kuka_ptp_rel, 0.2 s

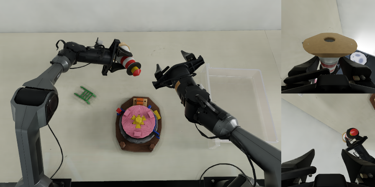R joints 39 83 -55 -77 24 -115, 389 -114 255, 88 16 -44, -34 87 -36, 81. L joints -8 135 -101 -71 60 2, 493 45 109, 18 -85 -50, 38 -41 83, 55. Camera 9 -10 834, 42 -1 -91, -1 -100 0

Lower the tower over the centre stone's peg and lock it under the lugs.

R: PTP_REL {A1 1.58, A2 4.41, A3 -3.03, A4 -0.23, A5 0.22, A6 -0.31}
R: GRIP(81.4)
L: PTP_REL {A1 -0.12, A2 0.03, A3 0.03, A4 -0.11, A5 -0.05, A6 0.06}
L: GRIP(42.0)
